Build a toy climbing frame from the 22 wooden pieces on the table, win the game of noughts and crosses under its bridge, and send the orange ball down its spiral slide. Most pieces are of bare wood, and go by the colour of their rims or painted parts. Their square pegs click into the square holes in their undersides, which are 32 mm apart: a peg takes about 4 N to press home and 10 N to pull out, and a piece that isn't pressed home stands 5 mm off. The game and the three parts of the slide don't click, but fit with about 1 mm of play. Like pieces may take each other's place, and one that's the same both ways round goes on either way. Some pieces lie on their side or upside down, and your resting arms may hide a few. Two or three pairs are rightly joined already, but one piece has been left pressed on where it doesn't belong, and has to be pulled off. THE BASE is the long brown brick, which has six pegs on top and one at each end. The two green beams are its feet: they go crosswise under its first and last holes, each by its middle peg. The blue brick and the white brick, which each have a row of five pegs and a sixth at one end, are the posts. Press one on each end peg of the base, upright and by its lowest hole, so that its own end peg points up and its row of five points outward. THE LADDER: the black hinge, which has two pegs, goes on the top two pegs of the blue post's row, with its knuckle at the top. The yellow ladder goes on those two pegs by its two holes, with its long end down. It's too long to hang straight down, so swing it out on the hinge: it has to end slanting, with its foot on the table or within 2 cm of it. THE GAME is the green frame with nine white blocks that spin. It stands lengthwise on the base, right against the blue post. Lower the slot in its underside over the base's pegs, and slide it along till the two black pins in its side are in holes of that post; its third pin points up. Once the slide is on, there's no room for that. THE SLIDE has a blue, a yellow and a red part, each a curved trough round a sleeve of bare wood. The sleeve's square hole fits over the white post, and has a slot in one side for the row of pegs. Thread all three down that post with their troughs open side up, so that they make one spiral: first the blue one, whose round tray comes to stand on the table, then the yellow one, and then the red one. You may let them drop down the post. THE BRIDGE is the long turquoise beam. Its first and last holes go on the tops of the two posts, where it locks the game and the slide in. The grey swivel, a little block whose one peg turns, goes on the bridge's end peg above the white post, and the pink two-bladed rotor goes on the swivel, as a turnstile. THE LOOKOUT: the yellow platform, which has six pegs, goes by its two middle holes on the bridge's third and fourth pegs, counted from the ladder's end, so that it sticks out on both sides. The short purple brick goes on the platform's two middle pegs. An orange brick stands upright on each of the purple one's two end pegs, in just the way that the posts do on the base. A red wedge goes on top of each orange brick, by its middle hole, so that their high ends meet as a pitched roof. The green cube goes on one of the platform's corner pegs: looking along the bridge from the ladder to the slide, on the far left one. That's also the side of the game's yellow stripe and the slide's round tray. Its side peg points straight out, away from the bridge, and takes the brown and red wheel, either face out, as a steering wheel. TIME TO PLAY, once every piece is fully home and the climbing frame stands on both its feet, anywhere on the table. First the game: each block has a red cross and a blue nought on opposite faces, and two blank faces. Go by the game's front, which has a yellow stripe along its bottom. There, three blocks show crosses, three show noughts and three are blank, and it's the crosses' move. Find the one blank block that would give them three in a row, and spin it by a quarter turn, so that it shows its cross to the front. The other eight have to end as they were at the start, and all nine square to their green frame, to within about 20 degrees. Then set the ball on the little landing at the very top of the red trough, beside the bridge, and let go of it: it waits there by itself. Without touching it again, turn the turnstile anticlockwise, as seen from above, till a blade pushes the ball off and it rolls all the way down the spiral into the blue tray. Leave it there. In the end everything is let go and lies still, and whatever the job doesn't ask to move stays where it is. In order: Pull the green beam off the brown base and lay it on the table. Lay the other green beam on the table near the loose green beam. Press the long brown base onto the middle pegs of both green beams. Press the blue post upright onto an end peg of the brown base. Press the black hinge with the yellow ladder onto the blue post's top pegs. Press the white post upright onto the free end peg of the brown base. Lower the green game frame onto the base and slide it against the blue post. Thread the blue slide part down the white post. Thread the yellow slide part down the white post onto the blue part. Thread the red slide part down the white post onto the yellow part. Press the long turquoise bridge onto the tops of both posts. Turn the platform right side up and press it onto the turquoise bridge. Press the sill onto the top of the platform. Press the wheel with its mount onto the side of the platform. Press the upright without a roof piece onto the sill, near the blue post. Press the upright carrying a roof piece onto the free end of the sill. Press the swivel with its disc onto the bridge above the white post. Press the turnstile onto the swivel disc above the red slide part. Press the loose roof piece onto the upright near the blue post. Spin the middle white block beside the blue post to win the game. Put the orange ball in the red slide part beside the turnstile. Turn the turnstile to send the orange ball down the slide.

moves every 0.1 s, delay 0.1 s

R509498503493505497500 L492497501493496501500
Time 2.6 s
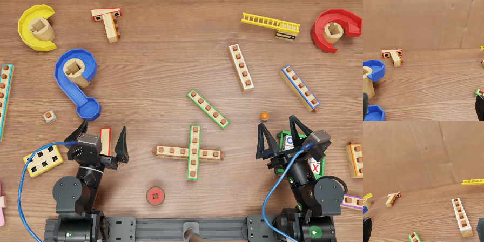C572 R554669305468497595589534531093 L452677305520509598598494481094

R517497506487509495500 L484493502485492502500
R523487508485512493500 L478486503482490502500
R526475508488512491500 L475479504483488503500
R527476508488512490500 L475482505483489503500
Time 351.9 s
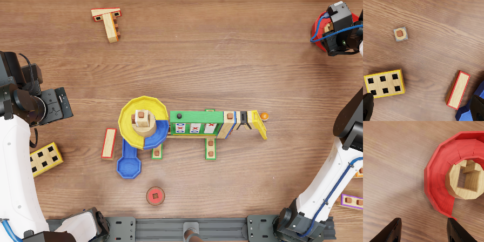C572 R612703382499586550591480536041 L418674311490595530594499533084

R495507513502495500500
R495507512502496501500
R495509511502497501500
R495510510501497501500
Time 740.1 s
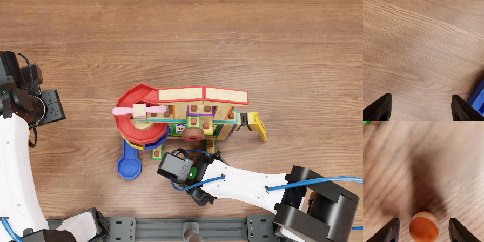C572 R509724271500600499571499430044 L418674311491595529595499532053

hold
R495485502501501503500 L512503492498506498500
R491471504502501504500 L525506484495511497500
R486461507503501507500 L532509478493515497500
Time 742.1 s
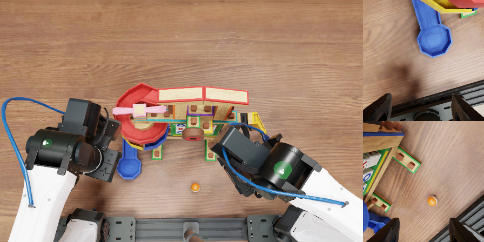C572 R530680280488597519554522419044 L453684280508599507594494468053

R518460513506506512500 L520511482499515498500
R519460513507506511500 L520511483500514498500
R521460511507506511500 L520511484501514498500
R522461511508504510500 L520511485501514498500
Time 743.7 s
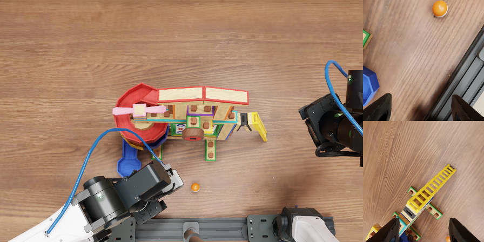C572 R565654301490590542550541424044 L482696264528595511552495415053

R520512511499485489500 L526524504505500496500
R520512511500485489500 L526524507506499495500
R523514511499484487500 L526524506507498494500
R526516511498483486500 L528523507507497492500
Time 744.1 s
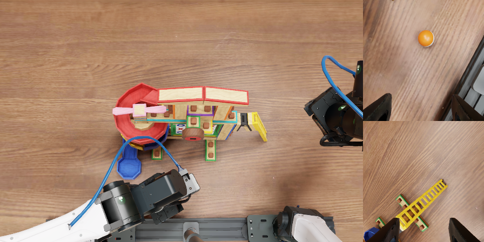C572 R572658306495591540566533433044 L495704265538591517547497412053

R520513508497486489500 L517519504505496495500
R522515507496484488500 L508521505502496499500
R526516508497483488500 L506522508501496500500
R521513506498487490500 L502519506
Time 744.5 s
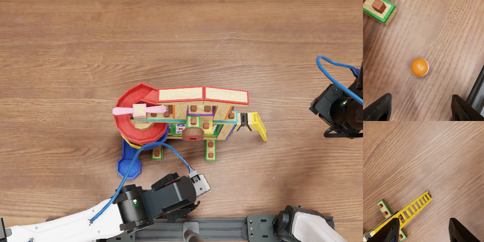C572 R579662310501593537579522443044 L504709267546586523548497412053

R519514503496486491500 L496514502500499503500
R518512503497486491500 L495507501
R520514504496486491500 L496505501
R514511502497490494500 L496505501
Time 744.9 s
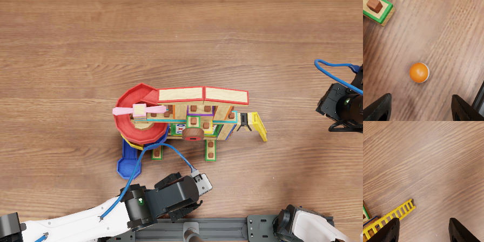C572 R585667312505594534588512454044 L505712267545586523549497413053

R512509501498491495500 L496505501
R511508500498492496500 L497504501
R511508500498493496500 L498503501
R511508500498494497500 L499502501
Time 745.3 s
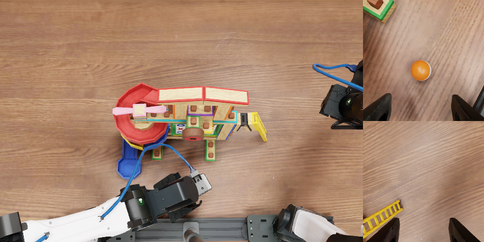C572 R588669313507595532593505463044 L504713267544587523549498413053

R510508500499495497500
R510507500499495498500
R509508500498495498500
R508506500499496498500
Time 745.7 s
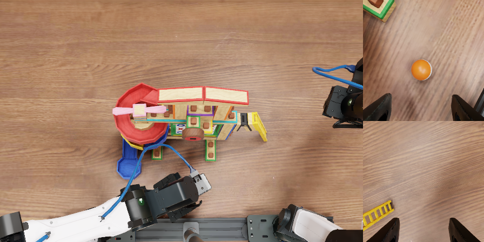C572 R591671313509595530595501469044 L504713268544587523549499413053

R505504500
R503503498
R503502498
R503502498
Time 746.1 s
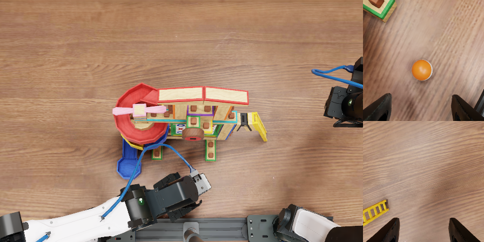C572 R592672314510595530596499473044 L504713268544587523549499413053

R503501499
hold
hold
hold
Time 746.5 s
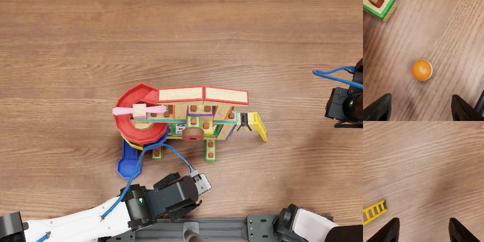C572 R593673313510595529596499472044 L504713268544587523549499413053

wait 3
R499498500 L505508504500502500500
L509514508500504500500
L506515505499505501500
L504515501499506502500
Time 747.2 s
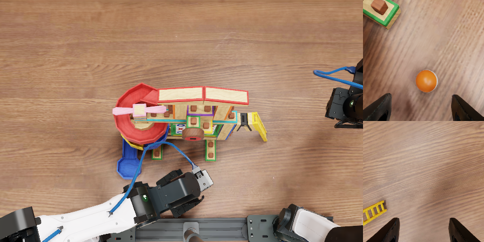C572 R593673313510595530596499472044 L506716271544586525550499414053

L506513499500506501500
L506512498499505501500
L503509497499504501500
L504506497499503500500
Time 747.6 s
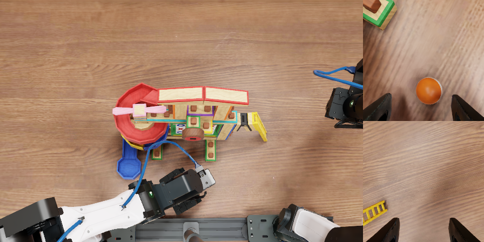C572 R593673313510595530596499472044 L507720272544587524549499413053

L504506498499503500500
L504508498499503500500
L504508498499503500500
L504508498499503500500
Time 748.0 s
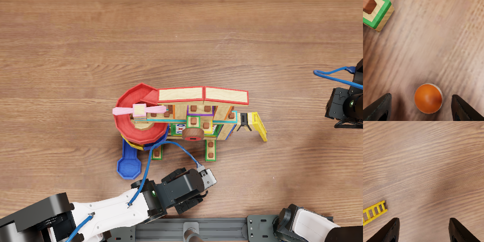C572 R593673313510595530596499472044 L508722272544586524548499413053

L503506498499503501500
L502503497499503501500
L502500497500503500500
L503499498500503499500
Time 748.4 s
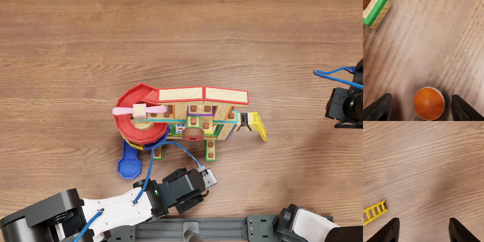C572 R593673313510595530596499472044 L509724272544587523548499413053

L503499498500503500500
L502500497500503500500
L502500497
L501500498
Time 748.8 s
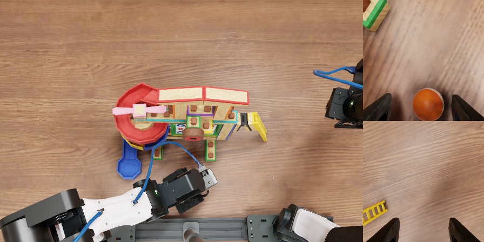C572 R593673313510595530596499472044 L509724272544587523548499412053

L501500498
hold
hold
L501500499500500500460
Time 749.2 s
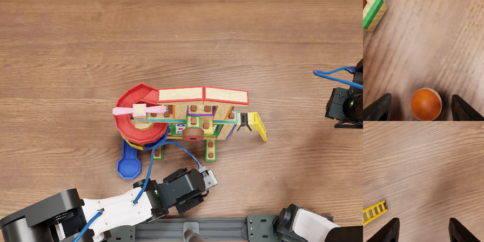C572 R593673313510595530596499472044 L509724272545587523546499411053

L501500500500500500460
L500499500500500500469
L500499501500500500476
L501499500500500500476
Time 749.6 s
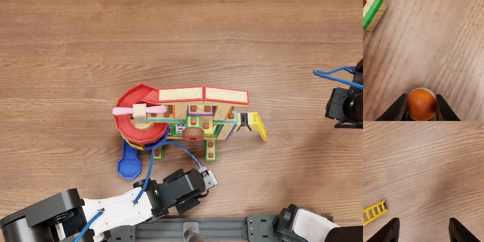C572 R593673313510595530596499472044 L509724272544587522546499411025

L501499500500500500476
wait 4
L506478503501500497490
L512457505502500494490
L531440509505501484490
L547433513508502476490
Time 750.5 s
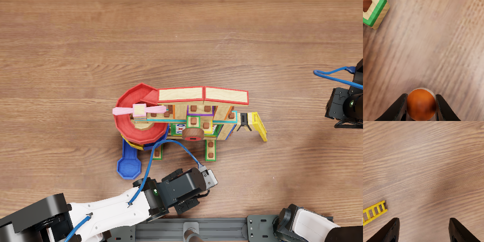C572 R593673313510595530596499472044 L510718272545587522546499411025

L547438511507502476490
L545441507507503476490
L543437506507503475490
L540434506506502475490
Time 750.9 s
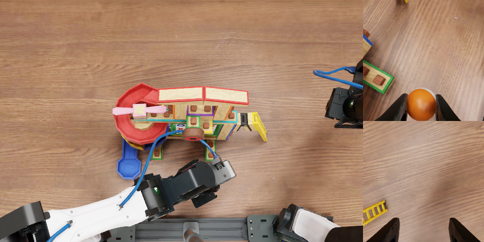C572 R593673313510595530596499472044 L524700276565571528543496410025

L536431505506502475490
L533428504506502474490
L528426502506502474490
L525424501506503475490
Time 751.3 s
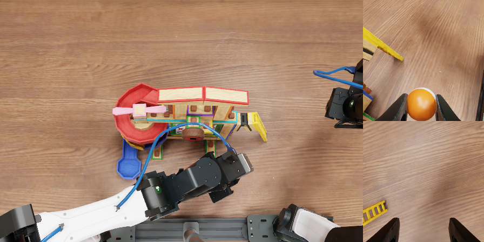C572 R593673313510595530596499472044 L536680279581550531540493408025

L520423500507503476490
L517422499507503476490
L511421500509503476490
L507420502510502477490
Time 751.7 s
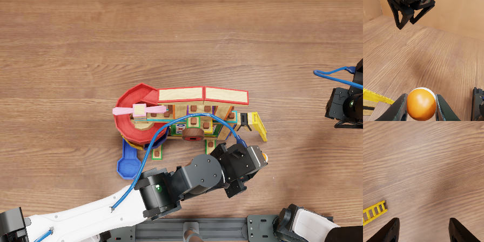C572 R593673313510595530596499472044 L543659281591526533536492407025

L500420506512501479490
L496420509514499480490
L490428519517496486490
L487437528519492493490
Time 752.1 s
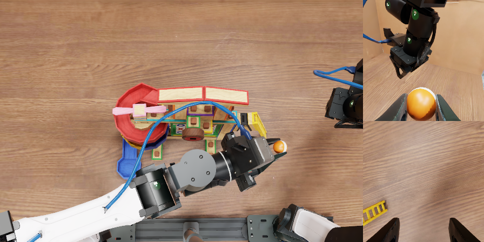C572 R593673313510595530596499472044 L545636283594503533534495406025

L485456536520490501490
L486471540520489507490
L490485530515491507490
L489490530515491509490
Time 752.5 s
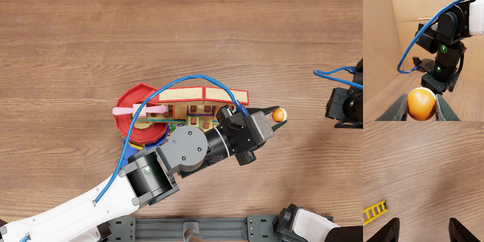C572 R593673313510595530596499472044 L541624294590498543543512411025

L485491533515490511490
L486488530513491509490
L483487530513490510490
L480489533513489512490
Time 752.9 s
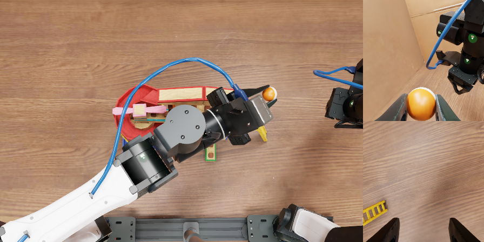C572 R593673313510595530596499472044 L537623303586503551548527417025

L481490529512490509490
L479490530513490511490
L475493532512490514490
L479491528511491511490
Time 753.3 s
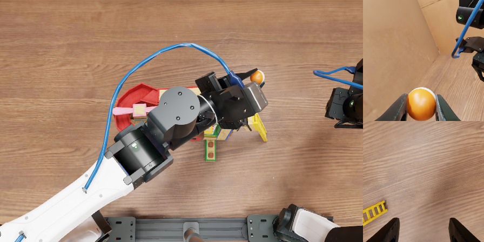C572 R593673313510595530596499472044 L531623312581509558550541424025

L476490528511491512490
L473492529511490515490
L476492526510491512490
L474491526511492513490
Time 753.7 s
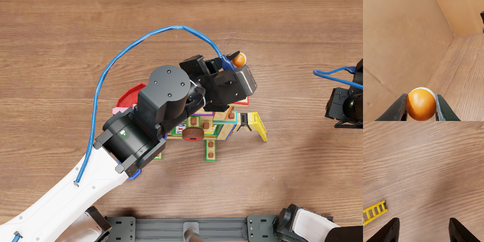C572 R593673313510595530596499472044 L524623321573516566549554432025

L469493527510491516490
L473493524509492514490
L471492523509493515490
L467494524508493517490
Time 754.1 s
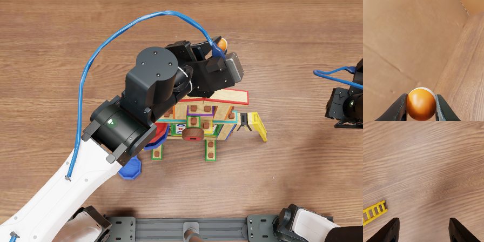C572 R593673313510595530596499472044 L515623328565523572544566439025

L470494522508493514490
L469494520507494515490
L465498520505495518490
L470496518505496515490
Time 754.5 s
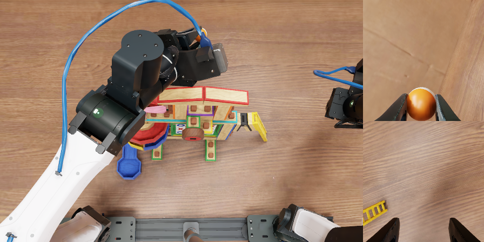C572 R593673313510595530596499472044 L505624334556531577536575444025

L470500515503498515490
L468506513499499517490
L471505512499499514490
L475510509495501512490
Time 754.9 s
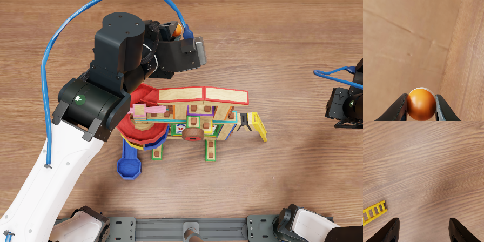C572 R593672313510595530596499472044 L494627338545543578524579443025

L477519504489502510490
L483513504492502507490
L489515502490502502490
L491520497485502500490
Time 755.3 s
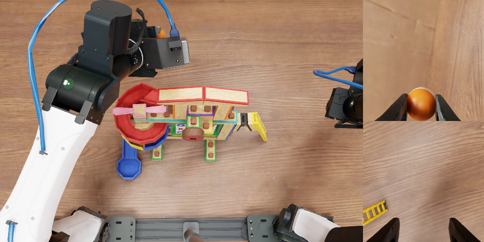C572 R593672313510595530596499472044 L486635339539558571515573433025

L492525493480501498490
L495526492479501496490
L498523490479500493490
L499520489479498492490
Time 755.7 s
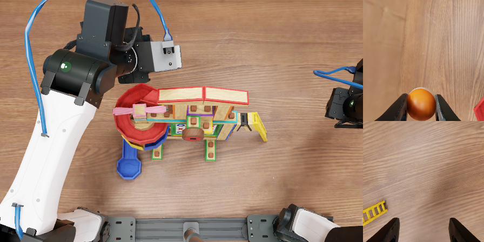C572 R593672313510595530596499472044 L482645335538575554512554417025

L501517487479497491490
L502516487478496490490
L502514486478495490490
L502513486478494490490
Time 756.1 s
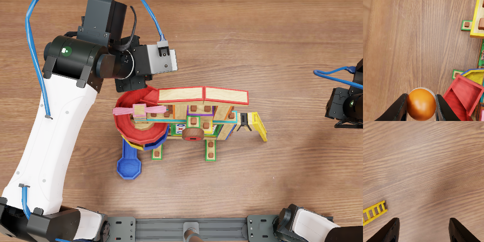C572 R593672313510595530596499472044 L481654329541585534516530406025

L502513485478494490490
L502512487480494491490
L503509491485495492490
L503508497492496494490
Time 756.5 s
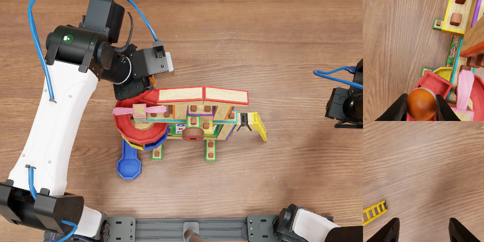C572 R593672313510595530596499472044 L480659323545588515522505403025

L502508500496497495490
L501511500497498496490
L501512500498498497490
L501510500498498497490
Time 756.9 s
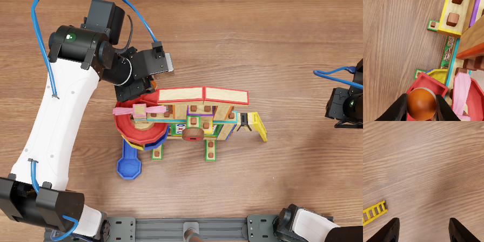C572 R593672313510595530596499472044 L481662322547588511523500403025

L500509499499498498490
L500508499499498498490
L500506499499498498490
L500502499500498497490
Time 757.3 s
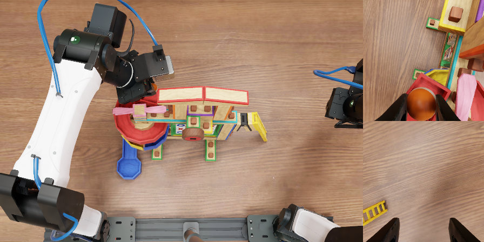C572 R593672313510595530596499472044 L481666323547588510523499403025

L500500499500498497490
L500499499500498497490
L500497499500498497490
L500497499500498498490
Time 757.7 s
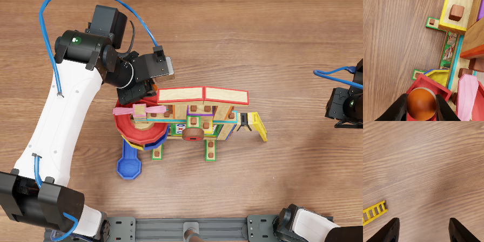C572 R593672313510595530596499472044 L481667323547588510523499403025

L500497499
L500497499
L500498500
hold
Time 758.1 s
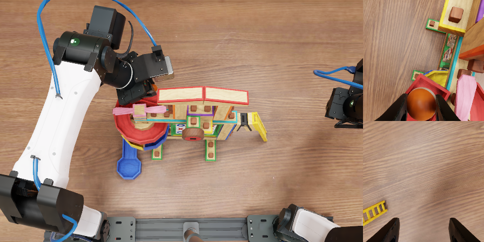C572 R593672313510595530596499472044 L481666322548587510524498403025

hold
hold
L499504500
L499508500
L499507499
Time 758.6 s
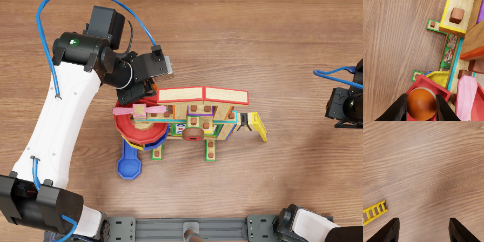C572 R593672313510595530596499472044 L481667323548587511525498403025

L500507499
L500506500
L500507499
L499506499
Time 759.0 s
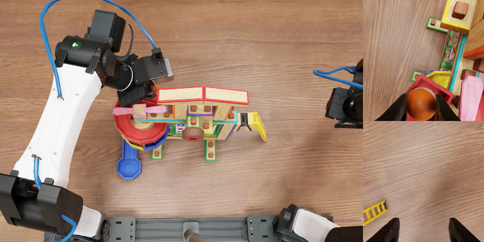C572 R593672313510595530596499472044 L481669323548587511525498403025

L499506499
L500503499
hold
hold
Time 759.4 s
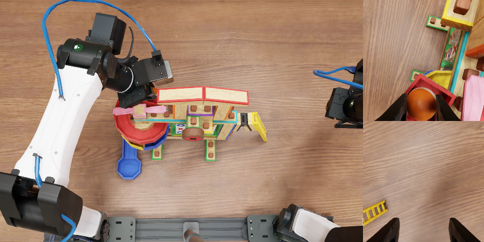C572 R593672313510595530596499472044 L481671322548587510525498403025

hold
L500500500501500500514
L500500500501500500510
L500500499500500500508
hold
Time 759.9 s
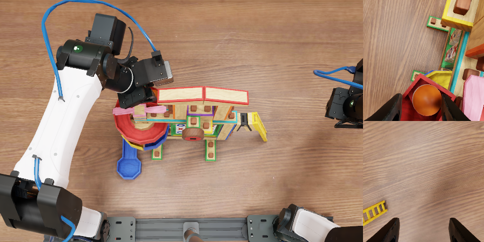C572 R593672313510595530596499472044 L481671322548587511525499403035

hold
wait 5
L495488500501501500500
L490475499
L481469501506505502500
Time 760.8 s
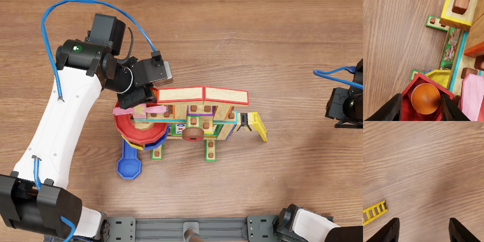C572 R593672313510595530596499472044 L480670321548587510525497403035

L476471504511510505500
L475482502512516507500
L475489502514519509500
L476495501515522510472
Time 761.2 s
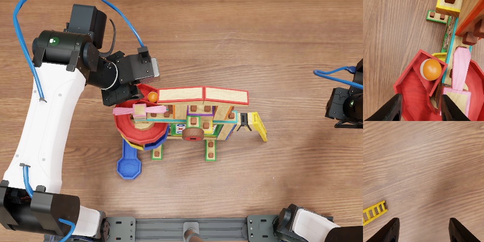C572 R593672313510595530596499472044 L473663321546588511519503402035

L476498499514523511472
L477501497512523511488
L479503496510521510500
L483505497508518508500
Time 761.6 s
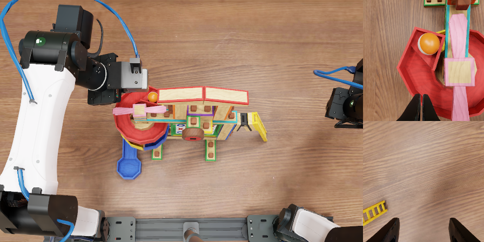C572 R593672313510595530596499472044 L467663320541590513499514401003

L489508497505512506500
L493510498503508504500
L495511498501505503500
L496510501502503502500
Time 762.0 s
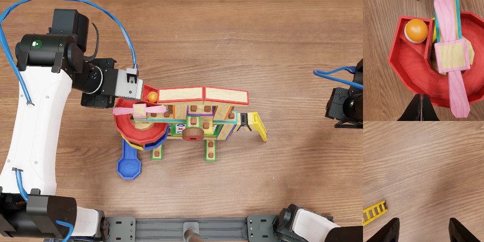C572 R593672313510595530596499472044 L464665319539591512489517402003

L496509502502502502500
L497509501
L497506501
L497503501
